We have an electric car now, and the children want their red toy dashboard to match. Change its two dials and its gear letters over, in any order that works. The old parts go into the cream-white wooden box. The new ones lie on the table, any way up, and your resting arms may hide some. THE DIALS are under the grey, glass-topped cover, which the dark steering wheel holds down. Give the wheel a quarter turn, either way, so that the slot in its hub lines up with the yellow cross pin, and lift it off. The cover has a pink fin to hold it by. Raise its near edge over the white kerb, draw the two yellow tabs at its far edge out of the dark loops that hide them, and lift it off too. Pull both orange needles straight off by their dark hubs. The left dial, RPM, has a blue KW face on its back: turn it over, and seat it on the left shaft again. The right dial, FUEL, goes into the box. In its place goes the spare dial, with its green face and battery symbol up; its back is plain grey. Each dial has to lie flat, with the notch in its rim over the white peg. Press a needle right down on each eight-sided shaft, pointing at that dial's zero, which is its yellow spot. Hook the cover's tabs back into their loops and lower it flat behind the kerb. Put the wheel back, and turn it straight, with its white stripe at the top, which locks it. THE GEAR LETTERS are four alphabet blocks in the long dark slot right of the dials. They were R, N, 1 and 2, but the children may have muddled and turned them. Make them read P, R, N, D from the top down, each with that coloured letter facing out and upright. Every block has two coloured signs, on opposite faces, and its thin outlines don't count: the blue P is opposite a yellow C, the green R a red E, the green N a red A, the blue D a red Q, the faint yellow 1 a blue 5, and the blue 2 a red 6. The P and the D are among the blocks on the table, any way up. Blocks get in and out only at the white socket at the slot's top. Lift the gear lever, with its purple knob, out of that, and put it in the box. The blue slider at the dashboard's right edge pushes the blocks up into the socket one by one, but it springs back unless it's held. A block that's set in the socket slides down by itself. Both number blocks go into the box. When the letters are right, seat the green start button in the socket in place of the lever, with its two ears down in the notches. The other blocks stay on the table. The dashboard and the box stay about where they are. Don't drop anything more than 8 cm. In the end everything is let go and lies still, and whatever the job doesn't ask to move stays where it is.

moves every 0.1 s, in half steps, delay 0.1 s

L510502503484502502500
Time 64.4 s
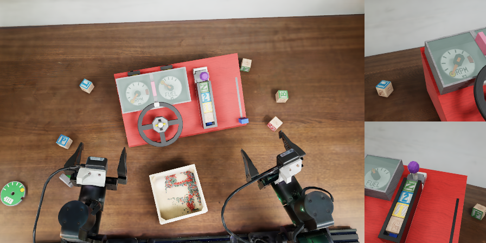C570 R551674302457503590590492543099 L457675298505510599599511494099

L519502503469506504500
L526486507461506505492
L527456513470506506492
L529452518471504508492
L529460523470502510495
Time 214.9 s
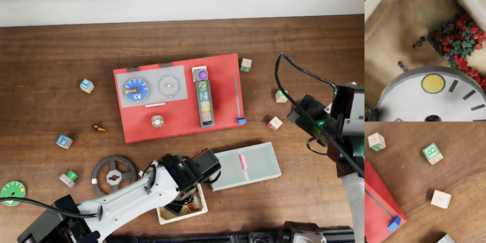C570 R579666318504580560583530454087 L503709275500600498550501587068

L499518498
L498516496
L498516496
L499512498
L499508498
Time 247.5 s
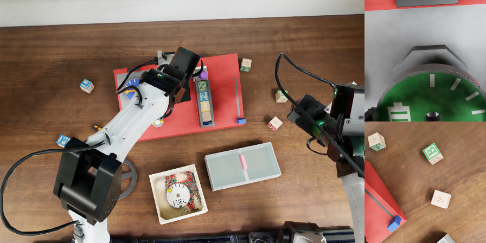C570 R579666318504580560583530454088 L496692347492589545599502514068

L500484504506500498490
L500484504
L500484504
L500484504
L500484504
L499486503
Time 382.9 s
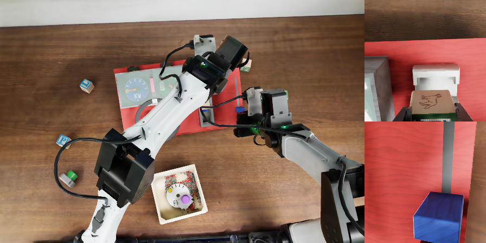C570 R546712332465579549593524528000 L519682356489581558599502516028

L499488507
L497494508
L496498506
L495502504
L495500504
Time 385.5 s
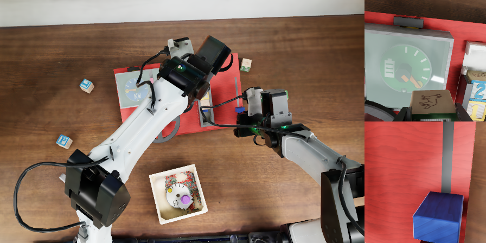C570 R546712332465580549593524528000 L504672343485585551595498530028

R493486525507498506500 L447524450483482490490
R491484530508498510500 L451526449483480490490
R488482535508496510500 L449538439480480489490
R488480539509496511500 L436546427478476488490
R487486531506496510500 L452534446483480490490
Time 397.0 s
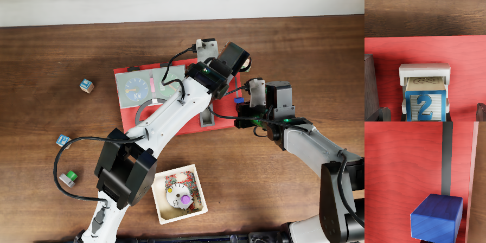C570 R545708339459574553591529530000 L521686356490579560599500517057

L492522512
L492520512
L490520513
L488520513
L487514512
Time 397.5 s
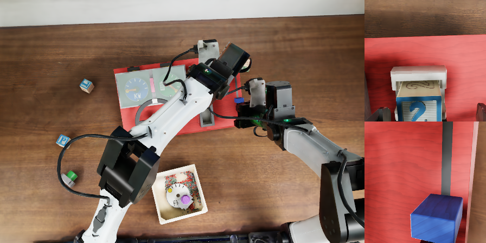C570 R545708339459574553591529530000 L521688357490579560599500516057

L485510510
L484508509
L486506508
L486508508
L486508508
L488508507
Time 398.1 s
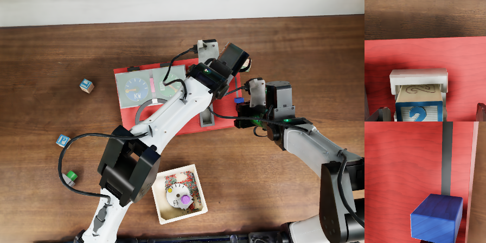C570 R545708339459574553591529530000 L521689358490579560599500516057

L494506502
L502504499
L504502498
hold
hold
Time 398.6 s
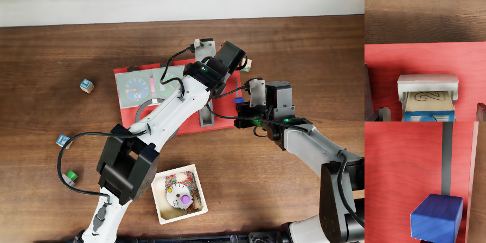C570 R545708339459574553591529530000 L519690359490580559599500517057

hold
L502500499500502500460
L502500499500502500460
L500500500500502500464
L502502499500502500472
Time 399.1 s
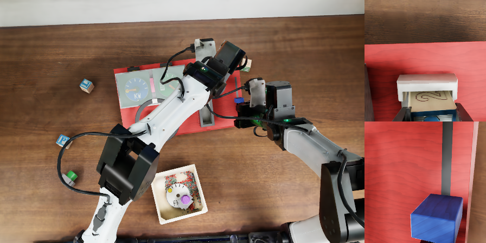C570 R545708339459574553591529530000 L520690359490580559599500516029

L501502497500502500472
L501502497500500500472
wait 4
L501494493
L503484490
L502474488
L500464489
L500448485
L502430478
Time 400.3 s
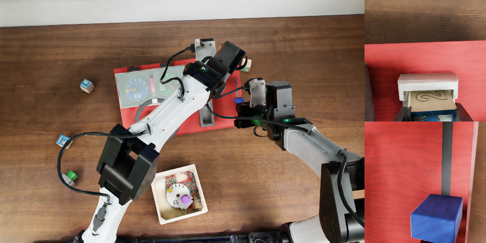C570 R545708339459574553591529530000 L519689359490580559599501516029

L505426455498500496490
L511424431497500493490
L515424420496500491490
L521444403491502489490
L518468396487502488490
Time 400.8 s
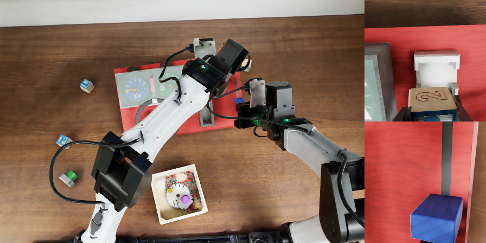C570 R545709339459574553591529530000 L519682351490583555599501516029

L507478396485498489490
L500472426491496489490
L498468427491494489490
L494474416489494489490
L492480400485494491490
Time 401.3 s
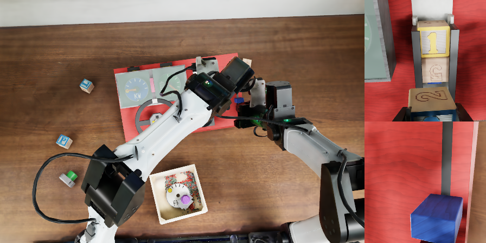C570 R545708339459574553591529530000 L520683335494589546599499515029

L497476424492496490490
L493476425492494490490
L484484418488492492490
L480488404484492493490
L488482427491494493490
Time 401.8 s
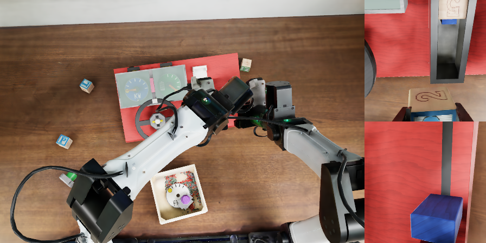C570 R545708339459574553591529530000 L519685320495593536599499517029

L486486428491494493490
L478492420487492495490
L475498407485492495490
L482490430490494496490
R499496507503500501500 L480494430490492496490
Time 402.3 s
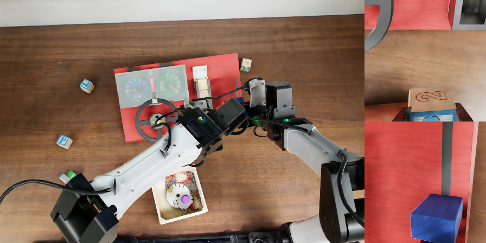C570 R545708339459574553591529530000 L515687306496596526598499519029

R496490517504500505500 L472500425488492496490
R495486524505500507500 L466506410484492498490
R495490519505500507500 L475496434490492497490
R494486522505500511500 L476502436490492497490
R493484526505498513500 L469512430489492500490
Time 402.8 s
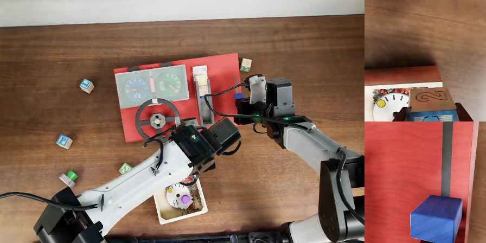C570 R544707342458571556590529532000 L511691293496598517597501522029

R493484525503498512500 L472510438491492499490
R493488514501498508500 L482518456495494498490
R493492505500500506500 L488532470497494497490
R494496502500500506500 L490538476
R496496502 L492534481
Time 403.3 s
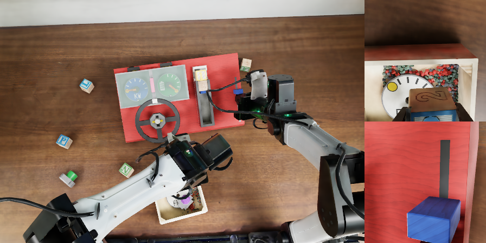C570 R544705345455568558589531532000 L507698285495599511597502525029

R496498500 L497530486
R497500497498498505500 L495530489
R497500497 L493524488
R497500497 L493522488
R497502499 L494522490
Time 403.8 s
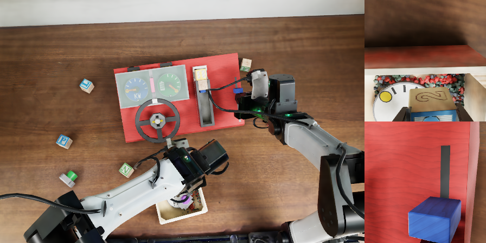C570 R544704346454567558589532532000 L507705284497599512597500526029

L494520490
L493520488
L494516490
L494516490
L494516490
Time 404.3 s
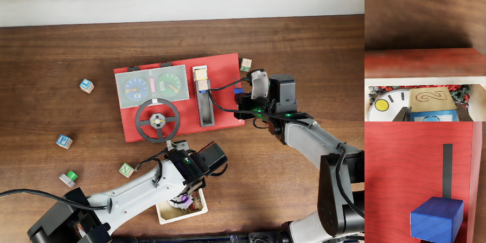C570 R544705345453567558588533533000 L507709284497599512597500526029

L494512490
L494506490
L494502491
L494502491
L496502491
L494502491
L494500491
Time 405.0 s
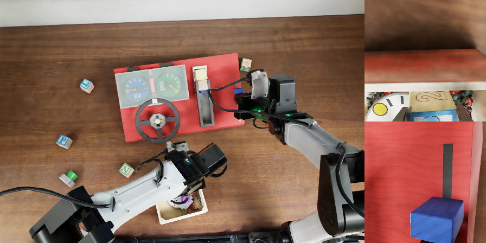C570 R544705345453567557588534533000 L507710284497599511597500526029

L493500494
L496500495
L497500497
hold
hold
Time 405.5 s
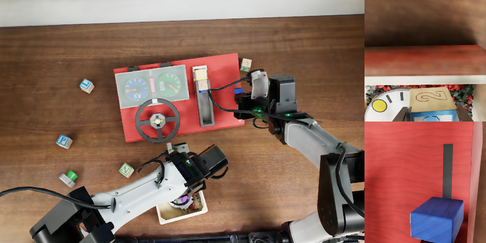C570 R544705345453567557588534533000 L507710283496599511596501526029

hold
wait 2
L499498503503500501516
L499500503503500501516
L499500503503500501514
hold
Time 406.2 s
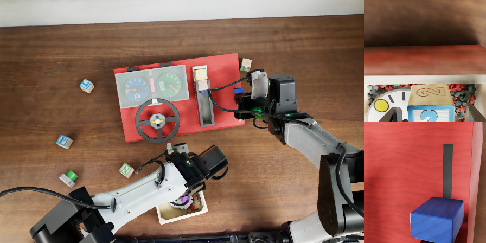C570 R544705345453567557588534533000 L506710283495599512597502526043

hold
hold
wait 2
L500476500
L500454500
L509430507
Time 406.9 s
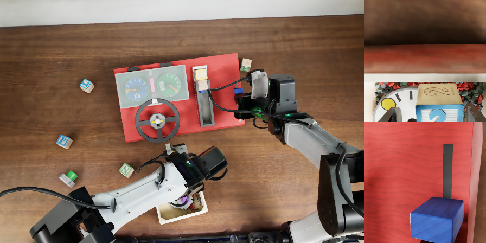C570 R544705345453567557588534533000 L504710282491599510596506526043

L526408517508500488500
L534394531513500484500
L535392538513502484500
L542408561518504486500
L545424579523506486500
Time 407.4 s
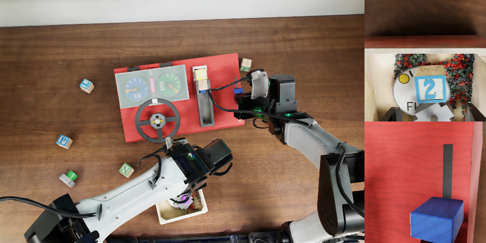C570 R544705345453567557588534533000 L506696283491599510596506526043

L544438588524508490500
L525464567516504496500
L521470572517504500506
L523466583519506499506
L529460598523506499500
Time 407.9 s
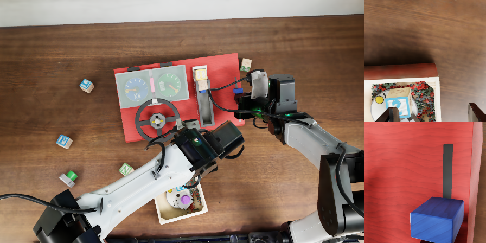C570 R544705345453567557588534533000 L512689294495598521597500523047

L521466578519506499500
L521468582521506498500
L522468590523506497500
L524464607525504498500
L516470582520504501500
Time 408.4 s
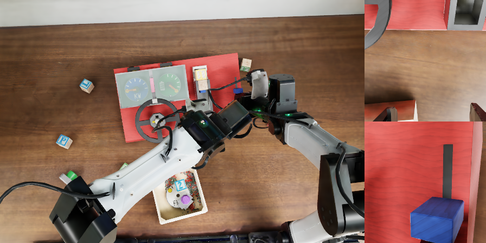C570 R544705345453567557588534533000 L517685308496595531598498520048

L512470583520504501506
L514468594522504502506
L515466611526504500500
L507472586520502502500
L502474584519502505500
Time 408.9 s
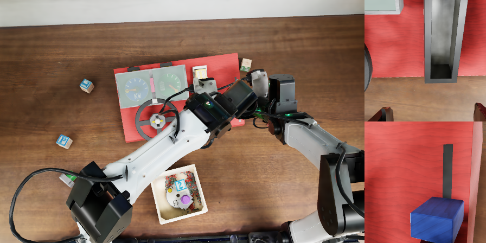C570 R544705345453567557588534533000 L520683322495591541598497517054

L504472594523502504500
L503472609526502505500
L495476584519502505500
L493480578517502506500
L495480578517500504500
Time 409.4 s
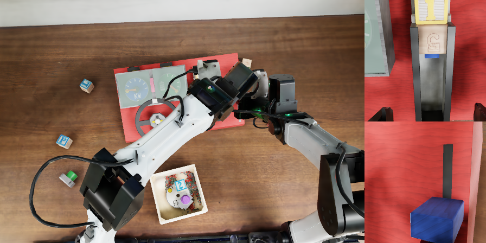C570 R544705345453567557588534533000 L522682336493586550599499516054

L495480582519500503500
L491484573517500504500
L490488560514500503500
L493488552512500502500
L493490546509500501500
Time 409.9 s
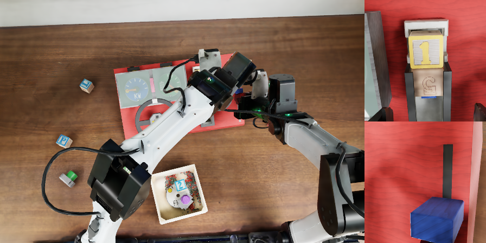C570 R544705345453567557588534533000 L522683345491582556599501515054

L492490544508500499500
L492490544508498499500
L494490543508498499500
L494492543510498498500
L494490539507500497500
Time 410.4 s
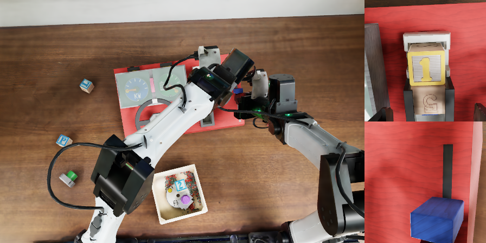C570 R544705345453567557588534533000 L521684349490582557599502515054

L491486532506500498500
L492488527
L495486526506500498500
L497486525506500498500
L497486525506498498500
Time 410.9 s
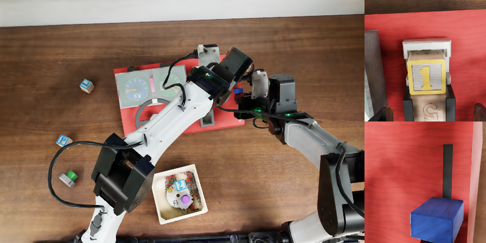C570 R544705346453567557588534533000 L521685350490581558599502515054

L498488520
L499492513
L500494506
hold
hold
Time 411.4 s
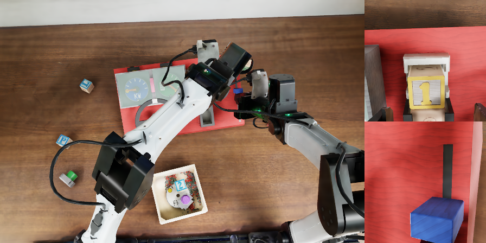C570 R544705346453567557588534533000 L521683353490580559599500516054

hold
hold
L494506507
L488512513
L488520518
L489530515
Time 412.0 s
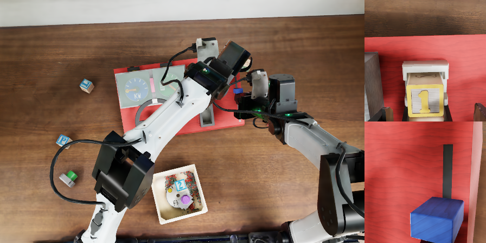C570 R544705346453567557588534533000 L520683355491579561599499516054

L494530507
L499528503
L499524503
L497524503
L497524503
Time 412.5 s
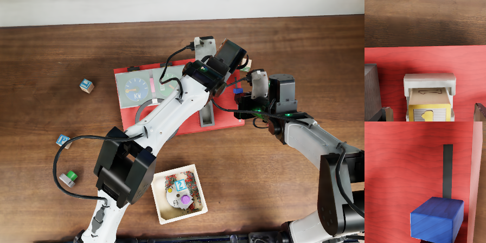C570 R544705346453567557588534533000 L519686358490579561599500517054

L498524501
L501524502
L500518500
L498516496
L500512496
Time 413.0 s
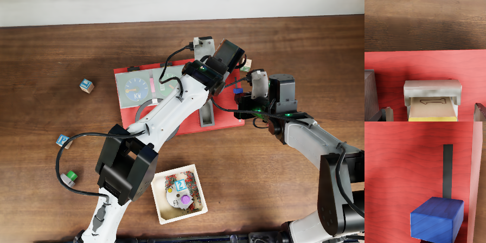C570 R544705346453567557588534533000 L518689360489579561599501517054

L502510495
L501510493
L503510492
L501510493
L501510493
L500510494
L498508494
L498506496
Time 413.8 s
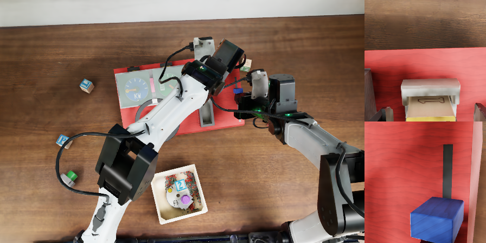C570 R544705346453567557588534533000 L519689360490579560599500516054

L499504498
hold
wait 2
L497500499500500500460
L500500500500500500460
L500498500500500500467
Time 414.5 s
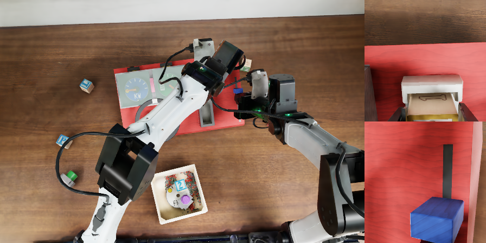C570 R544705346453567557588534533000 L519690359490580559599500516031

L500498500500500500472
L500498500500500500472
L500498500500500500472
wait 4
L499490498
L501482497
L500472496
L502462495
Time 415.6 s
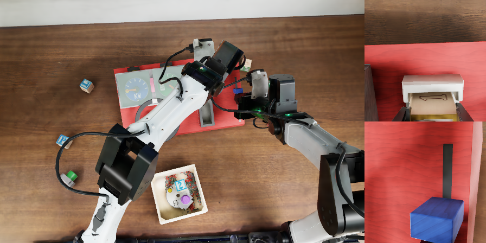C570 R544705345453567557588534533000 L519690359490580559599501516029

L503448492
L504436490
L504426472503506503490
L505420455502514506490
L507424439497528508490
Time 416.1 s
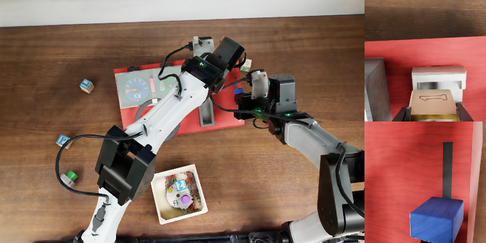C570 R544705345453567557588534533000 L517686357488582556599504515029

L514432423491540510490
L518454411486548512490
L518468413486552512490
L512474413486552514490
L508472415486552512490
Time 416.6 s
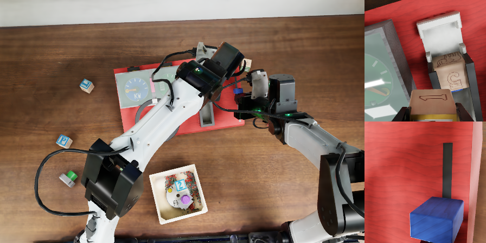C570 R544705345453567557588534533000 L516681343492587549599514492029

L508472413487554512490
L506474413487554510490
R496492512502500504500 L502480410487556510490
R495484526506500509500 L502482410486556508490
R494478537509500511500 L502486409486556508490
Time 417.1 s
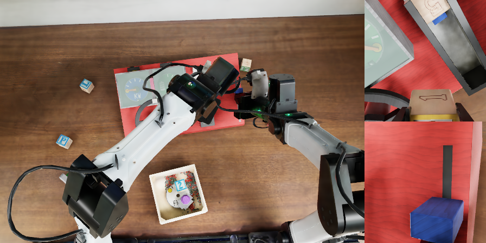C570 R544704346453566558588533533000 L514681328496592539590520461029

R492478538509500516500 L500488409488556507490
R495486524503500514500 L497492408487556505490
R496496510497500510500 L495494407486556503490
R496500502496498506500 L495496407486558503490
R497502499496498506500 L494498405486558503490
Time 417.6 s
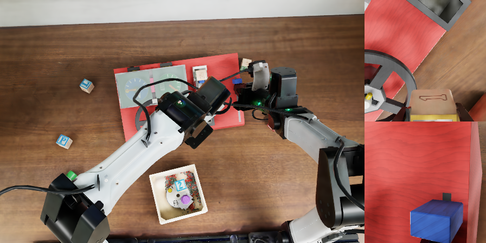C570 R543700352450561562587535535000 L510683312500596528571520432029

R497504499496498506500 L492502406486558502490
R497504499495498504500 L490504407485558500490
R497504499 L486508406487558499490
R498504496 L486510406486558497490
R498506496 L485514405485558495490
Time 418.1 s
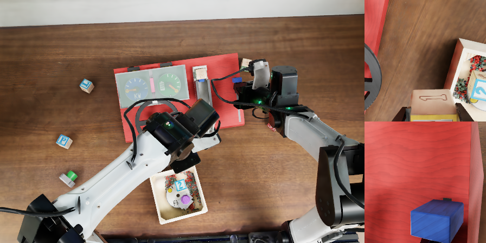C570 R543700353449560562586537535000 L504686295503599516544513411029

R498506496 L486516406485558495490
R498504496 L494508431489544494490
L493512434491544493490
L488520427489546494490
L492516438493538492490
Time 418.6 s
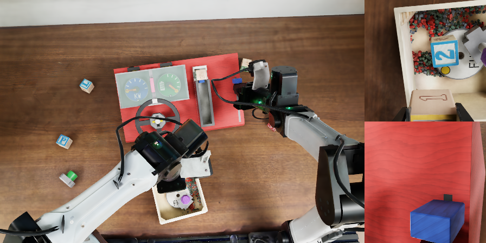C570 R542701352449561561586538535000 L499691281505600505518504402029

L503524455494530490490
L508538467496524491490
L506546472497518493490
L506542478497512493490
L510536483500508494490
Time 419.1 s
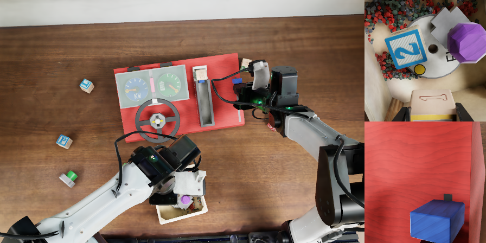C570 R542701352449561561586538535000 L497700275507600500504500400029

L509532485498506494490
L509526485498506496490
L507524486497504497490
L507524486497504497490
L508522488497504497490
